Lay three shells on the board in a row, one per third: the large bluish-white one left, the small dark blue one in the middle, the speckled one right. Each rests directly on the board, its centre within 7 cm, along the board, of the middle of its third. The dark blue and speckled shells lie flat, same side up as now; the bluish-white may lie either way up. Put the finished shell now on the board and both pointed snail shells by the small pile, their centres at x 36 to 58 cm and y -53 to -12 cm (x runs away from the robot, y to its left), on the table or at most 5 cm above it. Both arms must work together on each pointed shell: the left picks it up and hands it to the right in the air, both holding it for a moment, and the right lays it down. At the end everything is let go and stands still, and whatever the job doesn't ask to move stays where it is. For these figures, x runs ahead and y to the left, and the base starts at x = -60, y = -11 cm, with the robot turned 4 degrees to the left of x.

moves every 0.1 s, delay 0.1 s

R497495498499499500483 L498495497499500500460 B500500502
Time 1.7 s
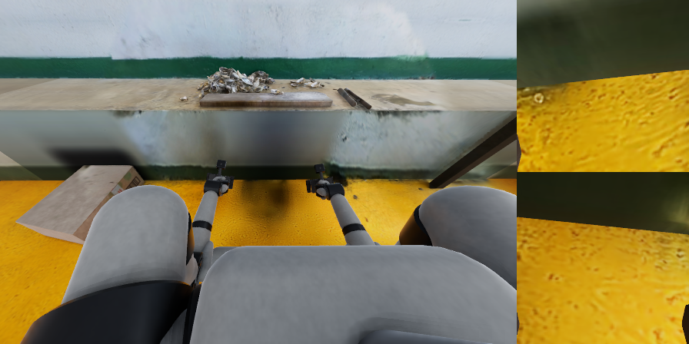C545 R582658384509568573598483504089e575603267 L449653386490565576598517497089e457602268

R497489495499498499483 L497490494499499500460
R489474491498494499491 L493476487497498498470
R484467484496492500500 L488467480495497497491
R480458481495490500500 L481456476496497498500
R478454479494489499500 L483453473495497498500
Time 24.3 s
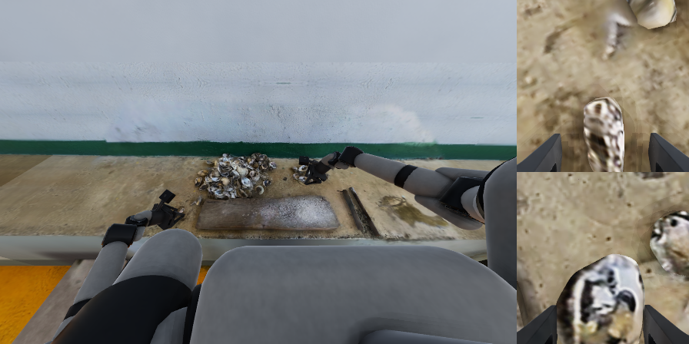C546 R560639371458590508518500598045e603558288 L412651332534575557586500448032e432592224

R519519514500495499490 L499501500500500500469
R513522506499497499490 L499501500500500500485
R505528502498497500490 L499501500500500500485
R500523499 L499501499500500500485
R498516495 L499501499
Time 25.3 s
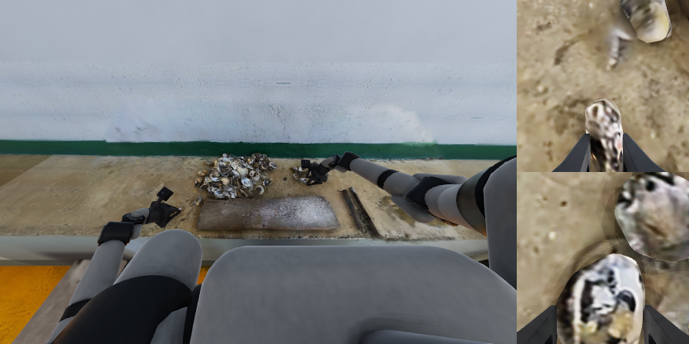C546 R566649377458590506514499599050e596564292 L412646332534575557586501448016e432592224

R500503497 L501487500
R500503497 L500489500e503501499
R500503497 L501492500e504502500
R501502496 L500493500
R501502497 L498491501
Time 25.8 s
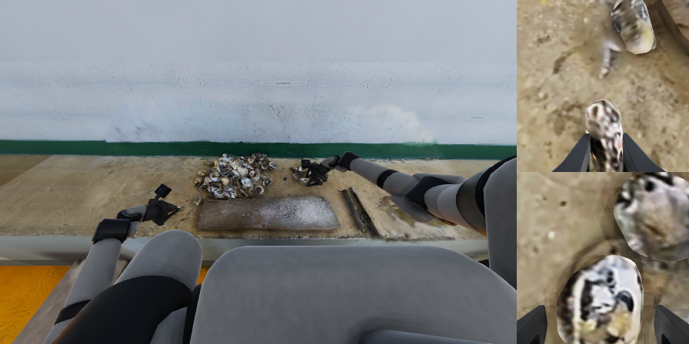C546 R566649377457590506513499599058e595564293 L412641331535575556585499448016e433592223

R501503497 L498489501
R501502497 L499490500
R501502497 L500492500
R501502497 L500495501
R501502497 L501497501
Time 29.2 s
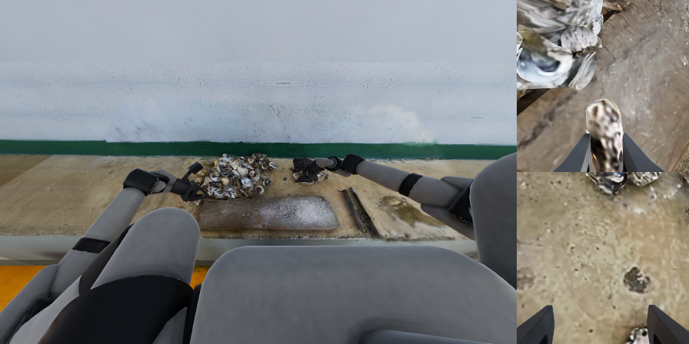C546 R542630368439576521492467594050e608559282 L452625339566573515559461429016e420580246

R474491491510494504500 L531490511494507495490
R473491490510494505500 L533490510493508495490
R473491490509493505500 L533490512494507495490
R474492490509493505500 L533491514495507495490
R473490491510494505500 L534492513495507495490
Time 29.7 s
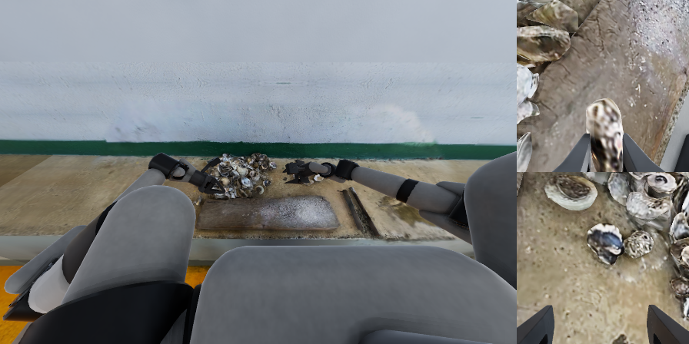C546 R530626364430567525485452586050e608561281 L469623342574567496544447428016e420576260

R481493493506496503500 L521493509497504497490
R479493493506495503500 L521492510497504497490
R477491493508494504500 L527496509495506496490
R471490490509494506500 L535495510494507495490
R478493492506496504500 L524493509497505497490e509488523
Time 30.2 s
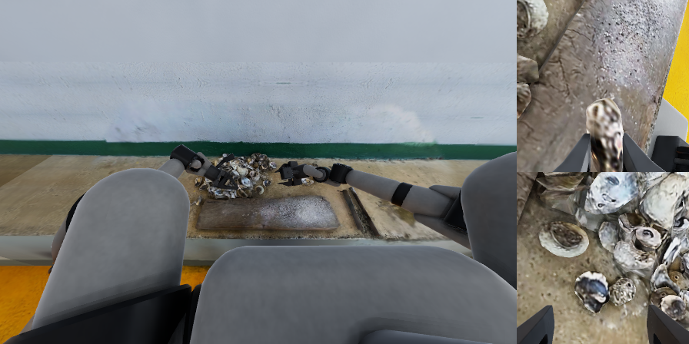C546 R519623360423559526481440577050e607564280 L483622345578560482532436430016e425574272

R484494495505497503500 L518493509498504498490e506486519
R486492497505497503500 L515495509499503499490
R485493495505496503500 L516496508499503498490
R486494495504497502500e497508498 L517496504498504497490
R489495496503498502500e497507498 L512498504498503499490e506490512
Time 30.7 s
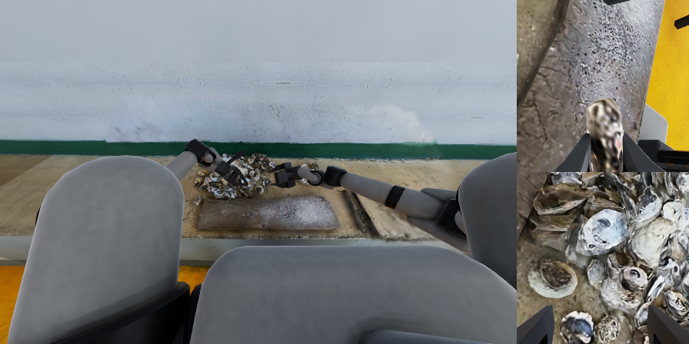C546 R512621357420554526478434572050e605566280 L491620348579555474525431432016e429571280

R491496498503499502500 L509498504e504488511
R496496501 L505497505501501500490
R495495501502499501500 L505498505501501499490
R493495500502499502500 L507500503
R493495499503499502500 L510499502499502499490
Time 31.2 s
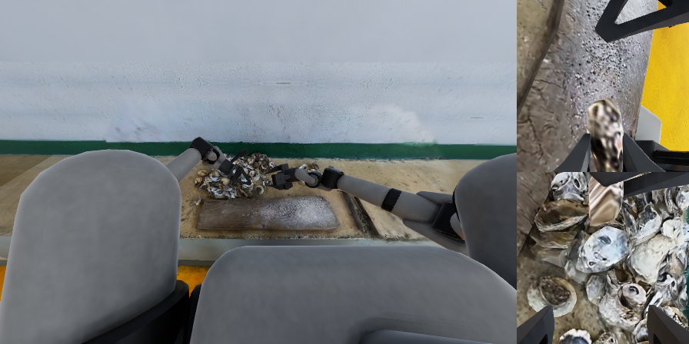C546 R509620356418552525478432570050e605568280 L494620349580554472523430432015e431568284

R494496499503499501500 L509498502499502499490e505490510
R497497500 L505498502e502490507
R497496501 L501498504
R498496501 L499500504
R498496501 L499500503
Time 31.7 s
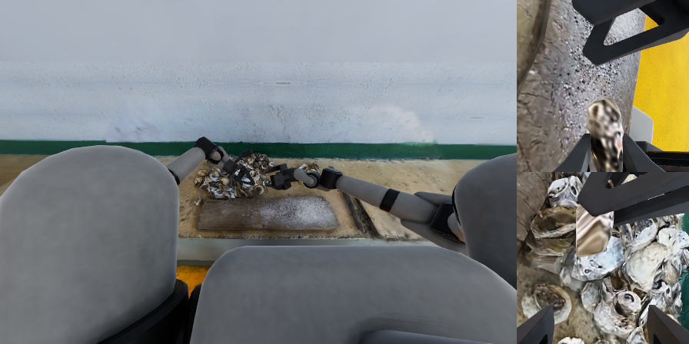C546 R508620355418551525478430568050e604569280 L496620348580552469520428433015e432567286

R499497501 L499500503
R499496501 L499500503
R499496501 L499500503
R499496501 L499500502
R499496501 L499500503
R499497502 L500500502
R500498502 L500500502
R500498501 L500500502
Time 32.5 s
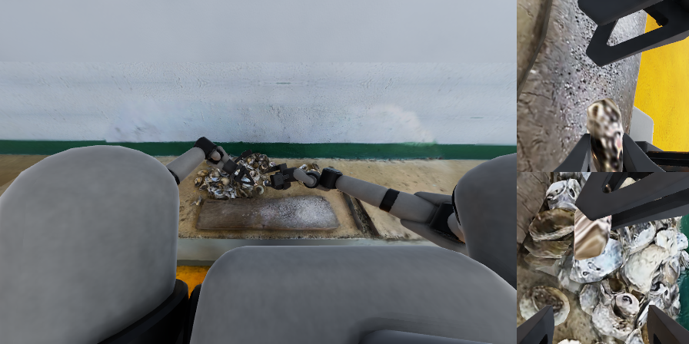C546 R508619355418551525478430568050e604569280 L496620349580552469520428433015e432567286

R499498501 L500500503
R500498502 L500500503
R500498502
R500498501 L499500502
R500498501 L499500502
R500498502
R500498502
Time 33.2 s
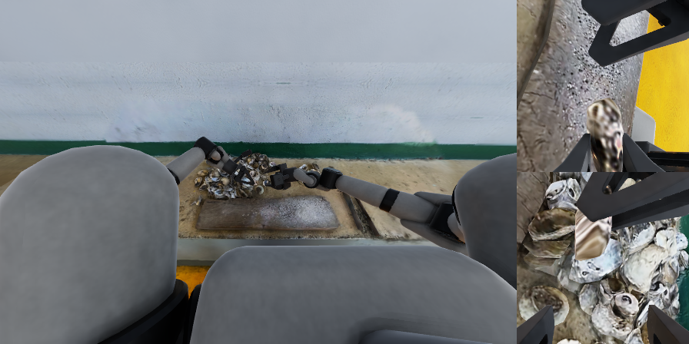C546 R508619355418551526478430568050e604569280 L496620349579552469521429433015e432566286

R500498501
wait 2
R501499501
R501499501
hold
R496499499
R493500498
R486501495
R483501493
R484501493
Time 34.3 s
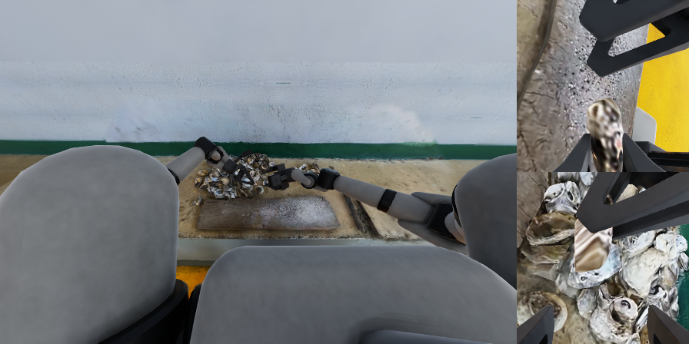C546 R504620354418551526478429567050e603570281 L496620349579552469521429433015e432566286

R491500496
R493500497
R492500496
R490500495
R490499496
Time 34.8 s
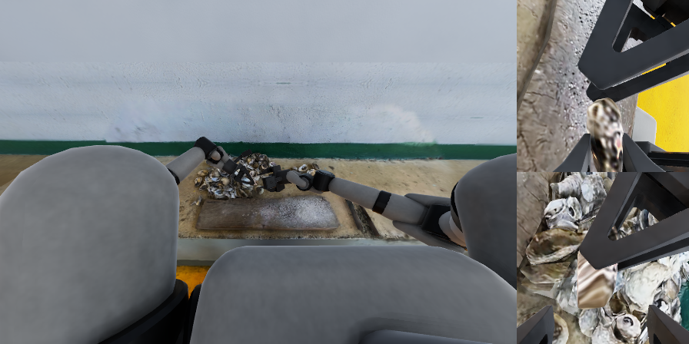C546 R500620353418551526478429567050e602571281 L496620349579553469521429433015e432566286

R493500497
R493499497
R493500497
R495500497500500501460
R497500497499500501460
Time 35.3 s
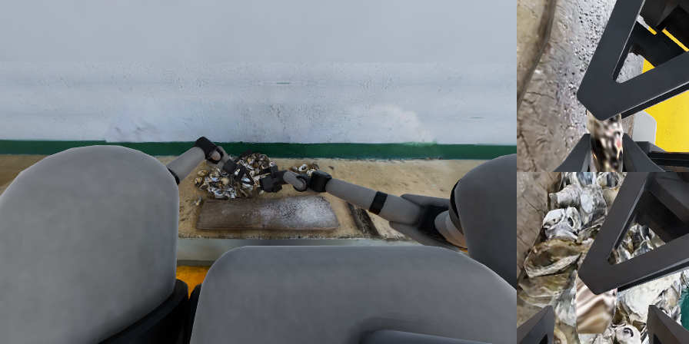C546 R498620352418550526478429567037e601572281 L496620349579553469521429433015e432566286

R498500498499500500464
R498498499500500500481
R498498499500500500481
R498498499500499500481
R498499498
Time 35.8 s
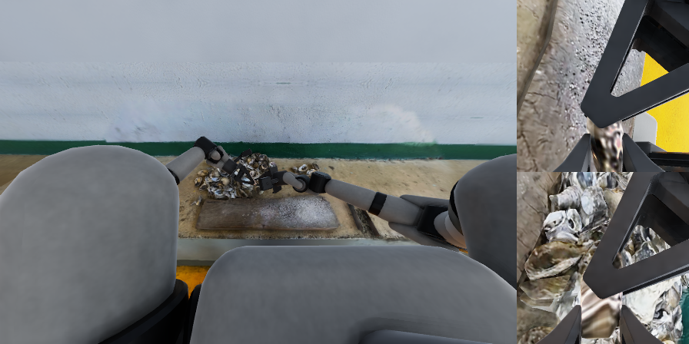C546 R498620352418550526479429567020e600573281 L496620349579553470521429433015e432566286

R498499499
R499499499
R498498499
R498498499
R498498499
R498498499
R498498499
R498498499 L500499500500500500530
R498498498 L500499500499500500530
R498499499 L500499500499500500525
R500500499499500500483 L499499500500500500506
R500500499499500500483 L499498500
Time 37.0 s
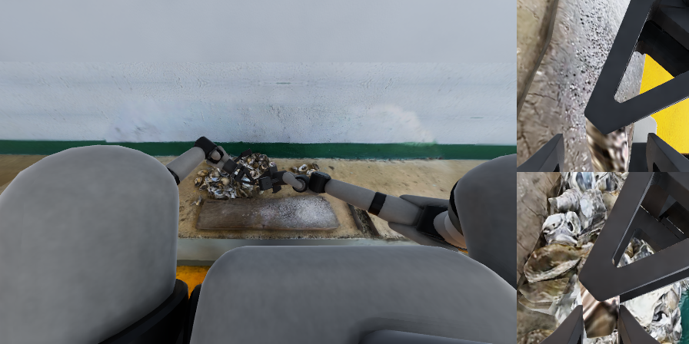C546 R497620352417550526479429567018e601572281 L496620350580552470521429433043e432566286

R501500499500500500483
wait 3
R506500502 L493499498
R511500503 L487499496
R521502507497503500490 L475500492501498502500
R529503512496507501490 L467500491502495503500
R521503510497505500490 L475502494501496502500
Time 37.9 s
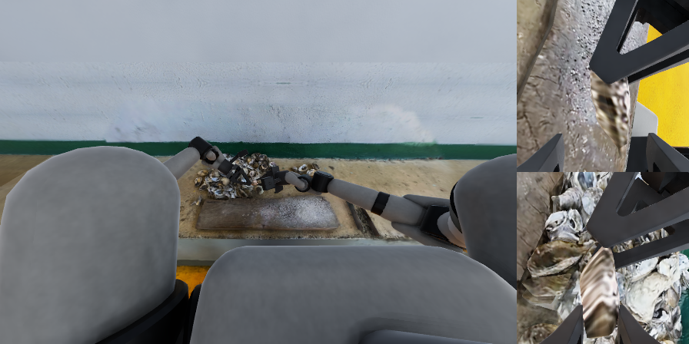C546 R503620354417550527480430569018e602572280 L488619348579555472524431432043e428565282

R518506507495508502490 L475506496502492505500e484490485
R519505509492512504490 L475504496504488507500e481491479
R523508512490516503490 L466506496505485511500
R522508512489517503490 L464509496505483512500
R518506510489517505490 L469511493505483512500
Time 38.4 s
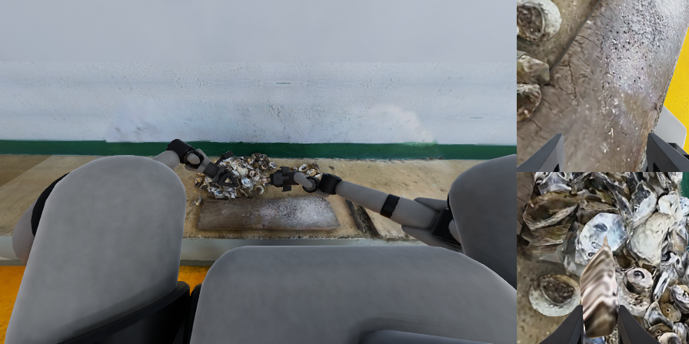C546 R512624358422551536498440580018e605571277 L475621347575566494547441434043e419562272

R518507510490517505490 L469511492504484512500
R519509510490517504490 L469511492504484511500
R519508510489517504490 L469510492504484511500
R519507510489517504490 L469511491504484511500
R519507510489517504490 L470512491503484511500
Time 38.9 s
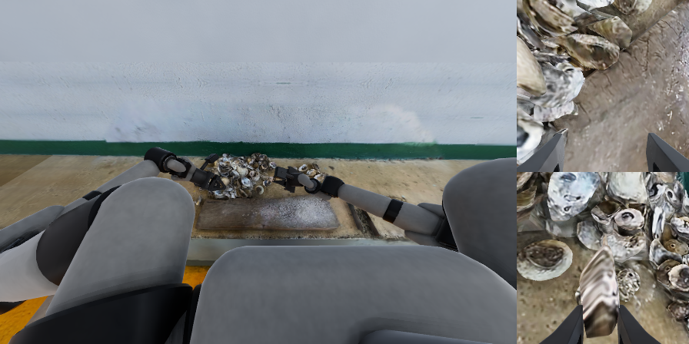C546 R520628363431554548526456586018e606573275 L459624346558579522575460447043e413563259

R519508510489517504490 L471512491504484511500
R518508509490517504490 L472511492504484511500
R518507510490517504490 L472512491504484511500
R516507509489517505490 L472513491504484510500
R515506509490517505490 L472517491505484509500
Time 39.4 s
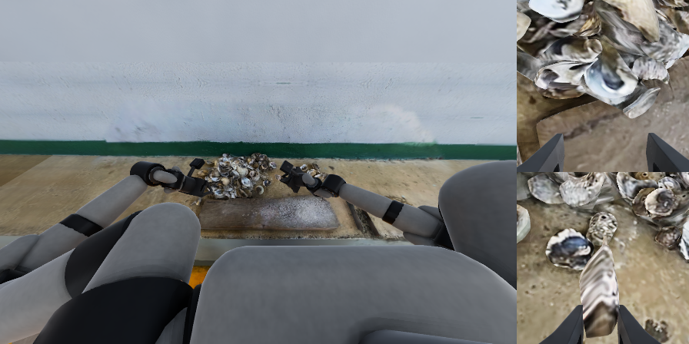C546 R530633368443560557553474581018e605575274 L443627345530585543593482469043e413568247

R516507509490516504490 L472521491505484509500
R509506504493510503490 L483516494502490505500
R510505506493511503490e494509499 L482514496503491505500e513521487
R516509507490515504490 L474514499505489508500e516524485
R518511508489516504490 L479515497504489506500
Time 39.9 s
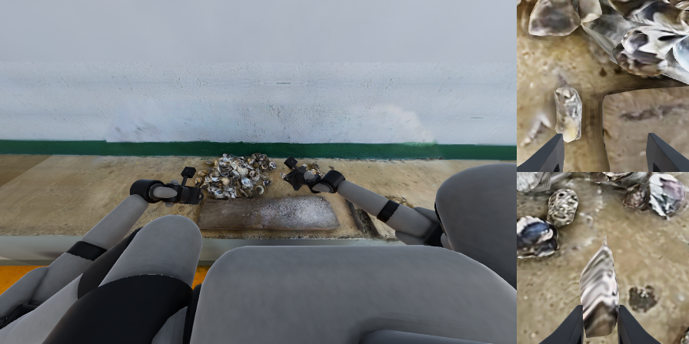C546 R537635373453565560572488569018e603579274 L430634343509583554599497488043e417578239

R517512508490515504490 L489513494501493503500
R516517508492512503490 L493505498501497502500
R513519506494509503490 L495502499e509511497
R510520502495507502490 L498501499e511513498
R506511500497504501490 L502500499
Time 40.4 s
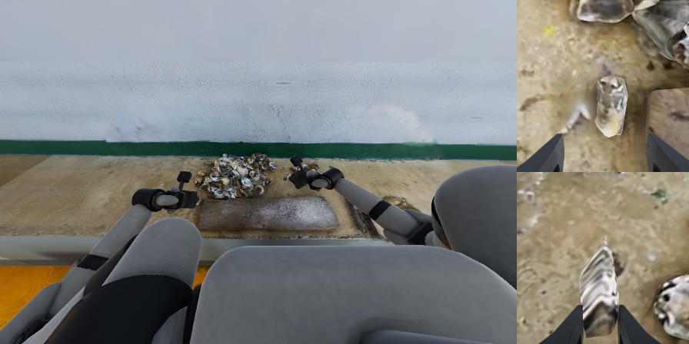C546 R544643376461570560583498555018e599583275 L427639341503583555600500494043e422584236

R503508501 L502498501
R504508502 L500498501
R504510502 Le508508500
R503508502 Le510510500
R502508501499501501490 L503497501
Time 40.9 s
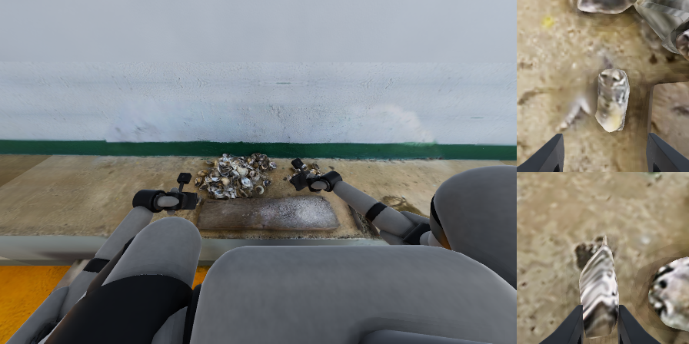C546 R545647377462570560584499554018e597584275 L427640341503584555600500494043e424587235

R503507500 L502496502
R502507500 L500496501
R502506500 L500497501
R501504500499500500517 L501498500e506506500
R501502500499500500517 L501498500e506506500
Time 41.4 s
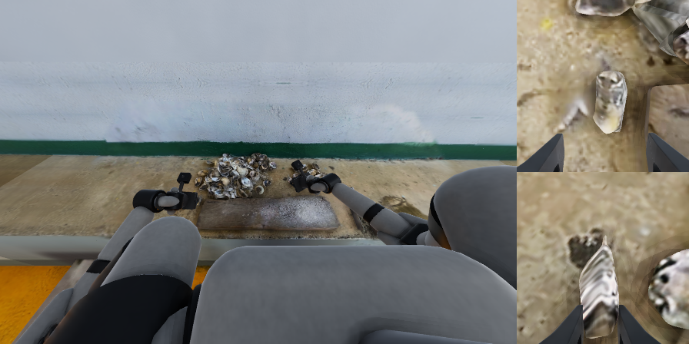C546 R545650377462571560584500554019e596585275 L427639341503584555600500494043e426588235

R501501500499500500515 L502498501
L500497502
L500497501
L501498501
L500498500
L501498500
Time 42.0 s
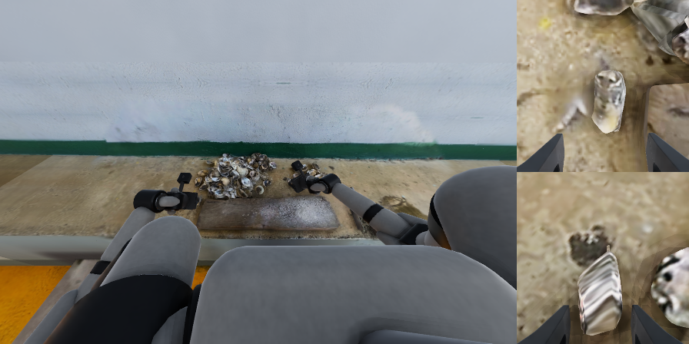C546 R545650377462571559584500554033e596585275 L428639341503583555600500494043e427590235

L501498501
L501498500
L501498500
L501498500
L500498500
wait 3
R500493500
R500486500500499500500
R495473500498496498500
R492464501497494497500
R478466501496490496531
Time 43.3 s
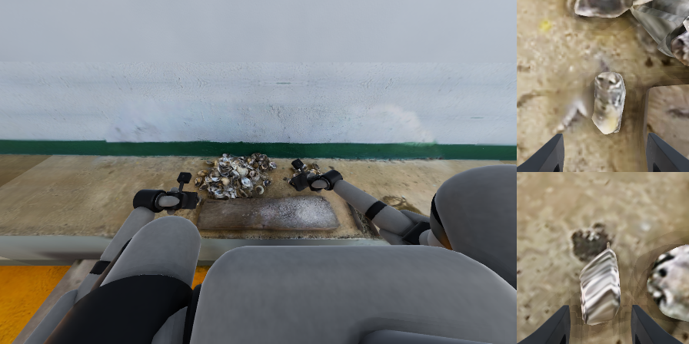C546 R546643377463574556583499556033e597582278 L428639341504583555600500494043e427590235

R466478495494488494531
R471488495495491496519
R470494497496492497500
R470501496495491494500
R465502494494490494500
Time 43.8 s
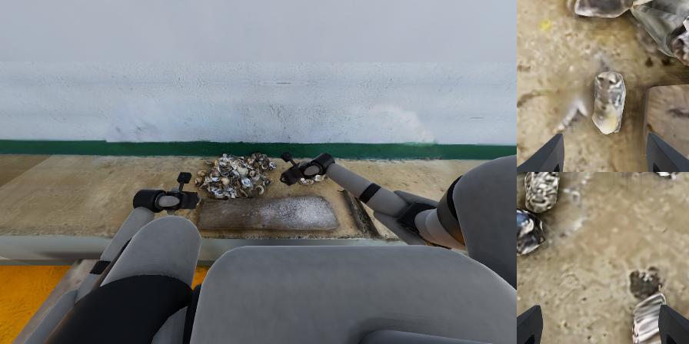C546 R532640374462583541572499569063e594576286 L428639341504583555600500494043e427590235

R472496498497492498500
R481495501499494498500
R484500498498495496500
R481502495497495497500
R480497497498495498500
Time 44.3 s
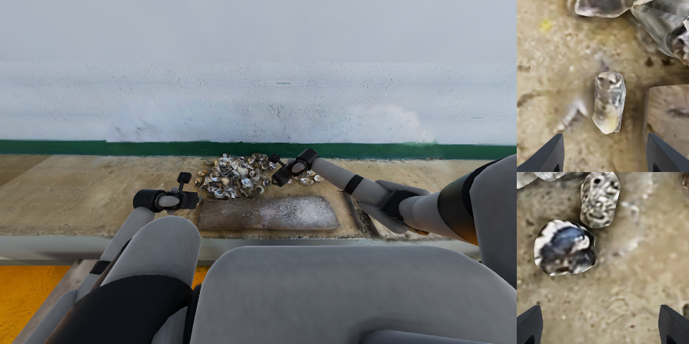C546 R521640372462587532564500577063e587574292 L428639341504583555600500494043e427590235

R488497499498496498500
R491499499498497498500
R494499499
R493499498500498499500
R493500497499497499500
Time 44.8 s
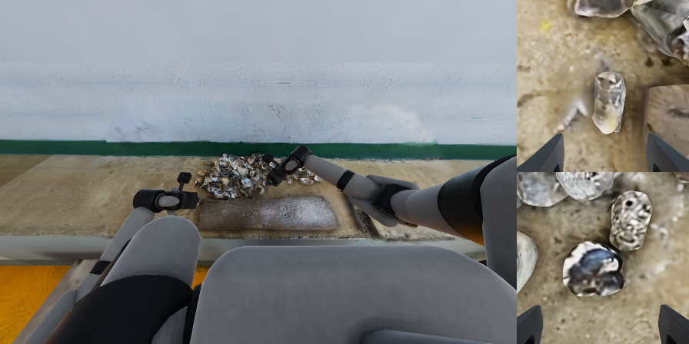C546 R517640372463588529561500579063e582572296 L428639341504583555600500494043e427590235

R491500497499497499500
R492499499499497498500
R494499499
R497498500
hold
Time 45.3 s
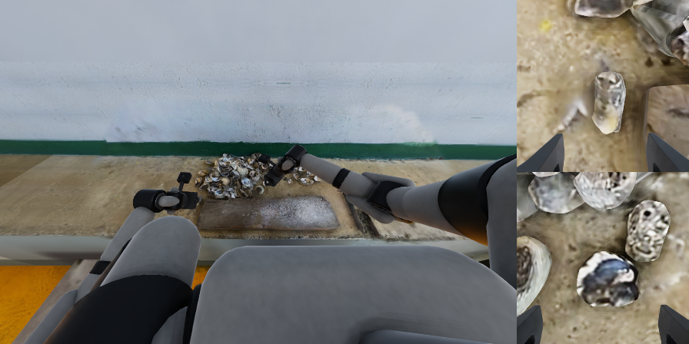C546 R514640372463589526559501581063e580572297 L428639341504583555600500494043e427590235

hold
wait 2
R499502501500501500500 L501502503499501500492
R497506504 L501505505498503500492
R495511507500502500500 L501511508496506500495
R494513509500502500500 L498515510495507501500
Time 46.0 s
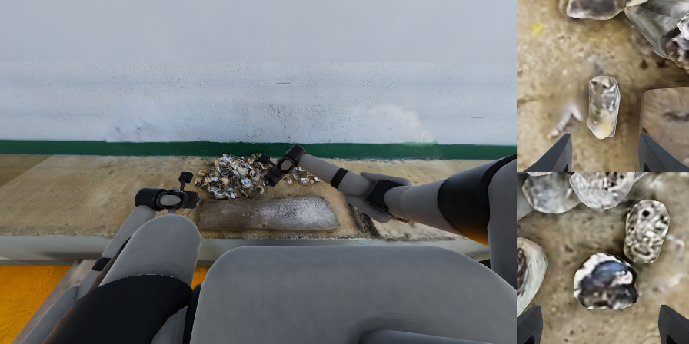C546 R514643373465590526560500580063e578572298 L429641342507585553599499490035e426588238

R493515506 L498516511497506502500
R494515503500501502500 L497516510498505502500
R497514501 L498516505498503501500
R499513500 L497513502
R499508500 L498508502e503503500
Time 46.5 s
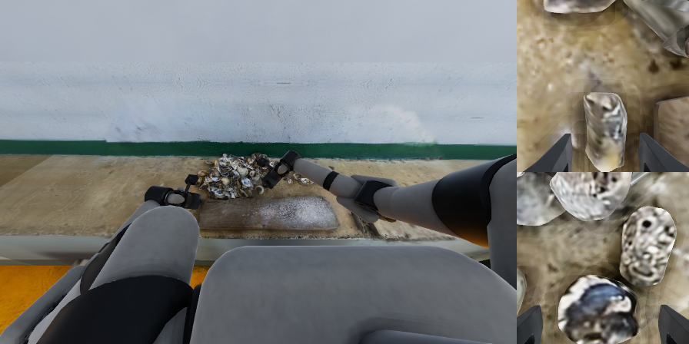C546 R513650375466590526560500580063e574574298 L428650346509587548598500483035e423585244

R498504500 L499507500e504503499
R498501500501501501460 L501504499500499499465
R498501500500501501460 L500502499500499499465
R499501500500501501460 L500501499500500500480
R499499500500500500460 L500501499500500500481
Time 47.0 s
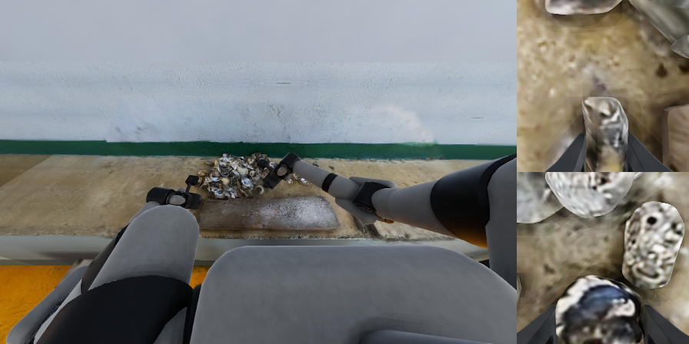C546 R512651374465590526561500579045e573574298 L428651346509587549598500483020e423586244

R500500500500500500460 L499501500500500500481
R500499501501500500460 L500501500500500500481
hold
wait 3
R500493500 L499494499
R499487500 L499487499
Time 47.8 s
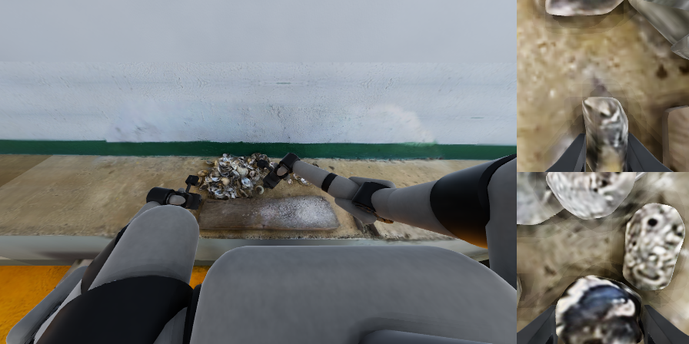C546 R512651375465590527560500580045e573574298 L428651346509587549598500483020e423586244

R500475500 L500475499
R501466500 L500465500
R501466503 L500469501
R501474504 L499479499
R502488501 L500490498
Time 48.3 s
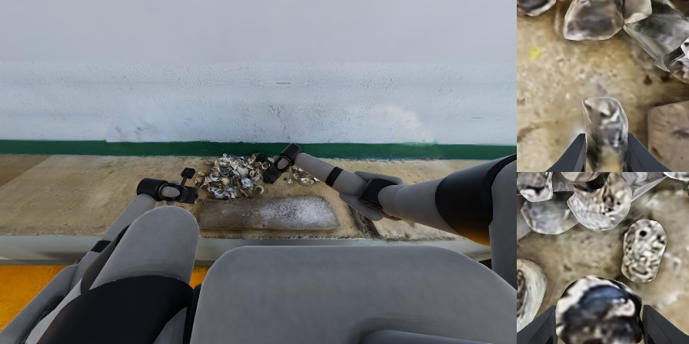C546 R512639374465590527560500580045e576572299 L428639346510587549598499483020e422584243

R502495501 L500494500
R501497501 L500498500
R501497501 L500498500
R501497501 L499498499
R501497501 L499498499
R501497501 L500498499
R500497501 L500498500
R500497501 L500498500
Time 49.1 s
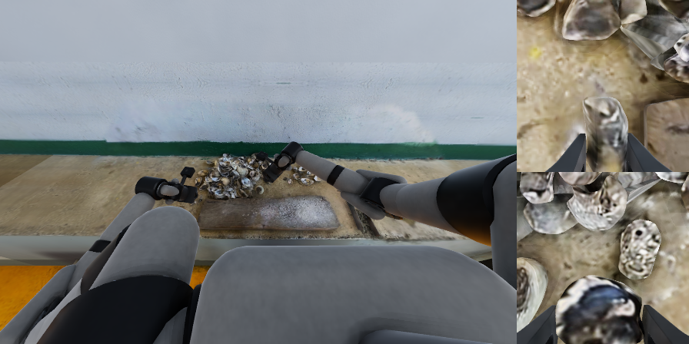C546 R512638374465590527560500580045e577571299 L428638346509587549598499483020e422584243

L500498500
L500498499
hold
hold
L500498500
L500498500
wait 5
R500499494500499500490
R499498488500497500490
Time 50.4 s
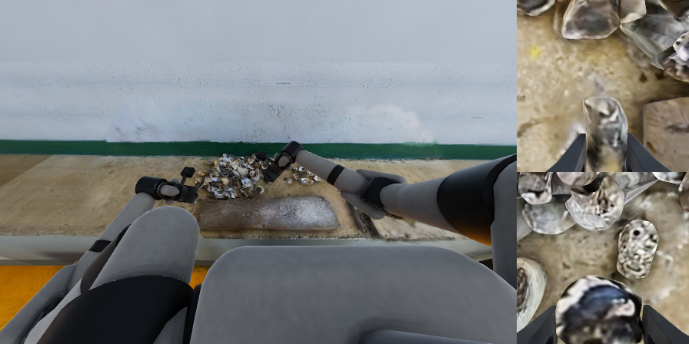C546 R512637374465590527560500580045e578571298 L428638346509587549598500483020e422584243

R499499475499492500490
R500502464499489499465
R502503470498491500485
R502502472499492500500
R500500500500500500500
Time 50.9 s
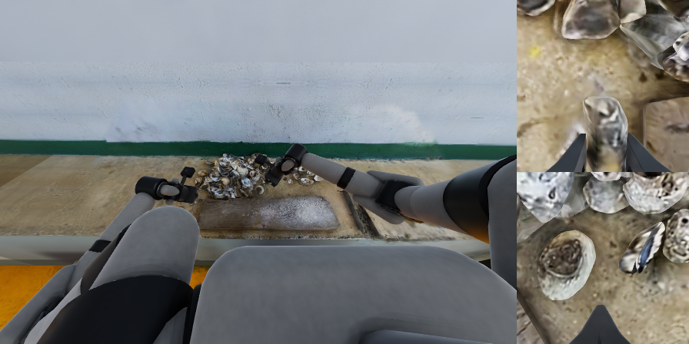C546 R512635363462590523549499587000e584570296 L428638346509587549598500483020e422584243

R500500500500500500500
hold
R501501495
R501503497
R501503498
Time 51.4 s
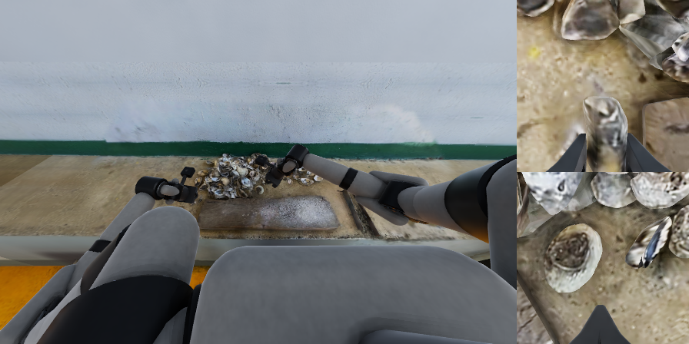C546 R511635363462589523549499587000e585569295 L428638346509587549598500483020e422584243

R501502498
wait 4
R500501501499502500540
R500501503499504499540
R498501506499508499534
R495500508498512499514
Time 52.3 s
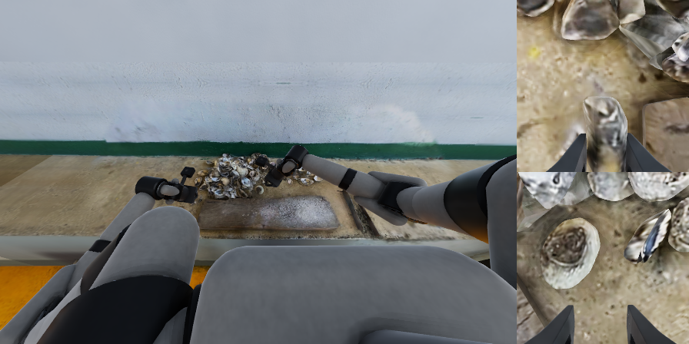C546 R512636364465590524553498585039e583571296 L428638346509587549598500483020e422584243

R494500510497515499500
R493501510496517499500
R493501505497510500500
R492502503497509500500
R496501506497511499500
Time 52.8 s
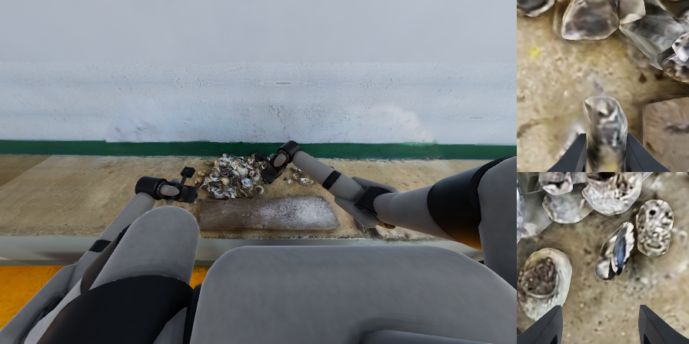C546 R511636369474592528571498571041e573578296 L428638346509587549598500483019e422584243

R495502506497512500500
R493499502498506501500
R495501502498506500500
R498501504498508499500
R497501504497509499500
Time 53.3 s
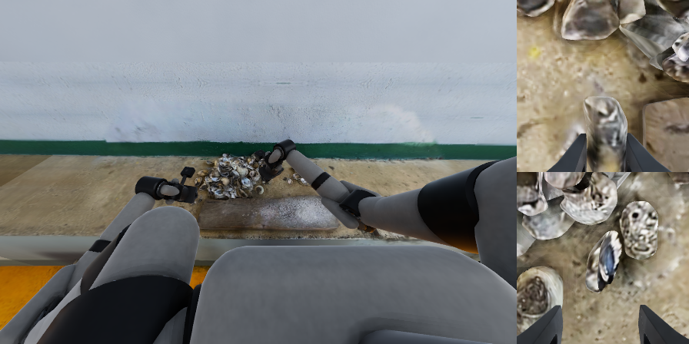C546 R511636372480593530581499559041e565581296 L428638346509587549598500483019e422584243

R495500503498506500500
R496500503499505500500
R500501502499503500500e489505497
Re493504497
R498501498
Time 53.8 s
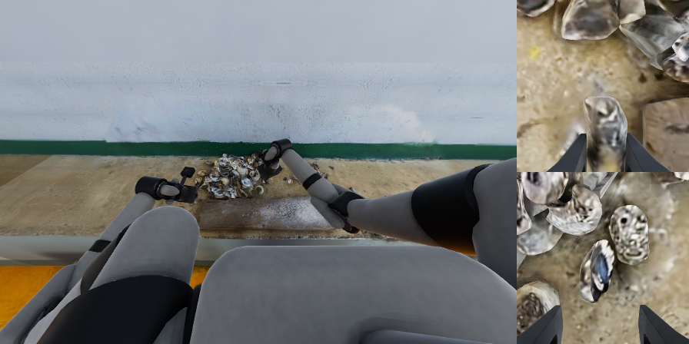C546 R510637373483594529585499553041e559583296 L428638346509587549598500483019e422584243

R497498499
R498497500
R499498500
hold
hold
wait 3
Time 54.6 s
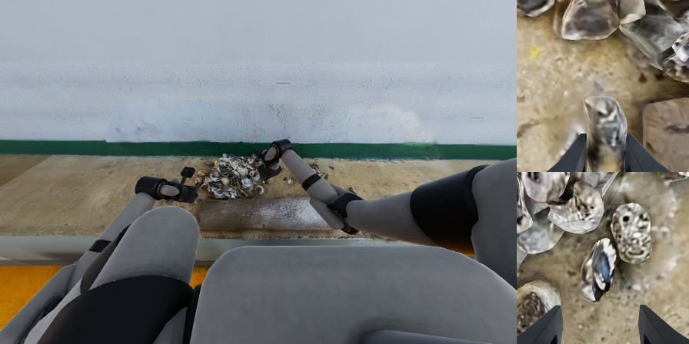C546 R510637373483594529585499553041e558584295 L428638346509587549598500483019e422584243

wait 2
R498501500501501499492
R497502501503501498492
R494507503506501495495
R493510505509501492500
R489514503509500493500
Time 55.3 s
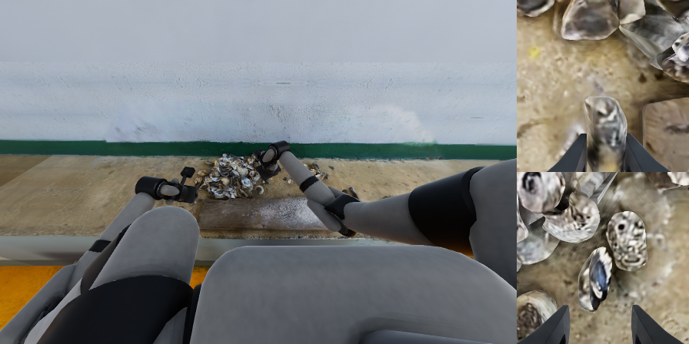C546 R508638375488593536586491551033e556586294 L428638346509587549598500483019e422584243

R492517503508500493500e482511488
R498517503505500495500e484511489
R495518499502500499500
R500515501
R504514502
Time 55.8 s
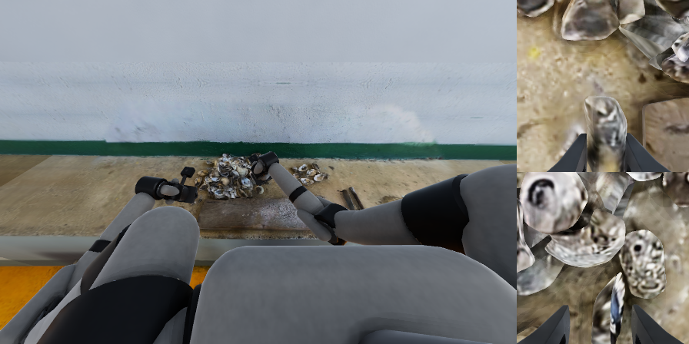C546 R505646376494590544585481550033e550589291 L428638346509587549598500483019e422584243

R503510501
R503506501e494503496
R501502501500500500467e494503496
R499501499499500500467
R498498500500499500481
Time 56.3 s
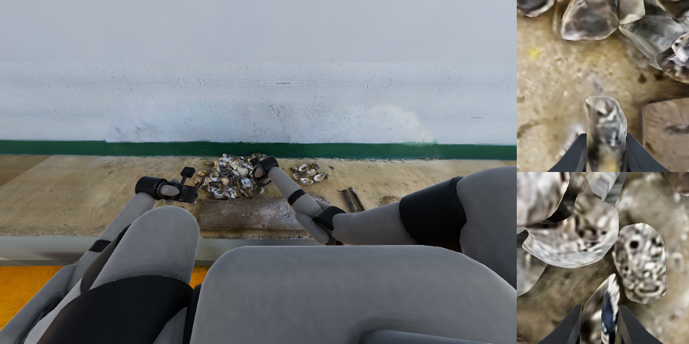C546 R507649376495590544585481549014e549590290 L428638346509587549598500483019e422584243

R499498501500500500487
R500500500500500500487
R500499500500500500487
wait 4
R501493501
R500487501
R500477502
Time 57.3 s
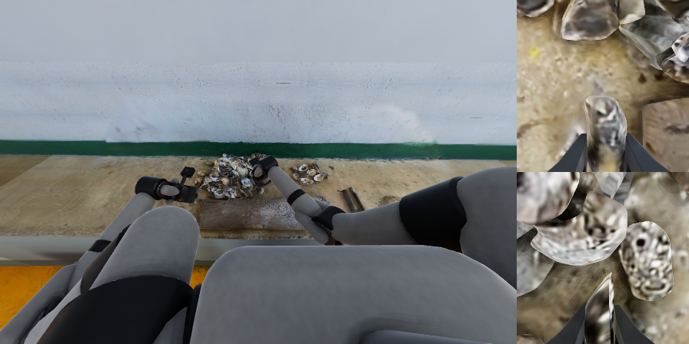C546 R507648376495590543585481549014e548590290 L428638346509587549598500483019e422584243

R500469502
R499472502e498499499
R500479502e497500499
R499490500
R498497499
